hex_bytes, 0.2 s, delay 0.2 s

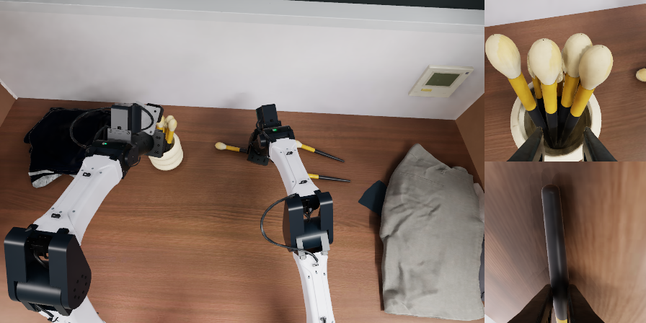R 51 883 513, -28 90 35, -23 29 -93, 11. L -222 734 470, 14 74 66, 98 0 -21, 27. Camera 903, 2 88 47, 100 -2 0

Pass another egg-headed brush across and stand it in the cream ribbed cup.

73B7EF69F78C6F47C9FFF7D08CB70473F8B67008CD
